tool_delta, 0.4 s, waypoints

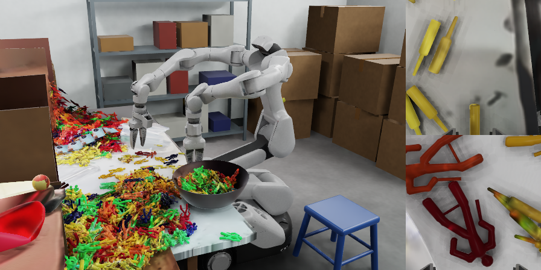R -366 781 1973, -13 99 12, -69 0 -73, 55. L -41 784 1665, 1 100 0, 97 -1 24, 21. Camera 833, 0 34 94, 100 0 0

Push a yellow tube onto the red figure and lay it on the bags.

R518498520500500499499 L500501523500506500501
